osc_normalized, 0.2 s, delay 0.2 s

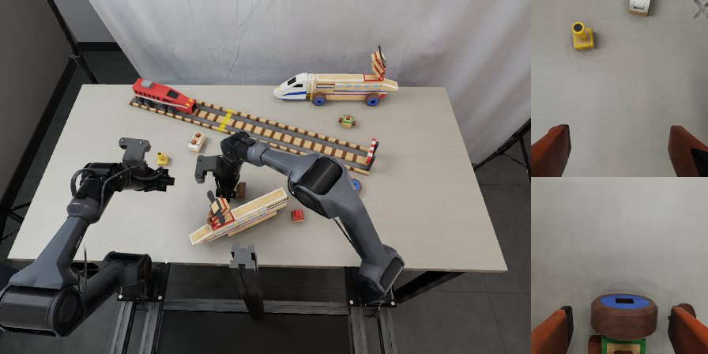R 267 105 48, 0 26 -97, 100 2 0, 71. L 230 277 162, 49 -5 -87, -11 -99 -1, 70. Camera -192 -49 903, 50 3 -86, 3 -100 -2

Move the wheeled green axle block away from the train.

[-0.001, 0.003, -0.016, 0.000, 0.000, 0.000, -0.44, 0.000, 0.000, 0.000, 0.000, 0.000, 0.000, -0.44]
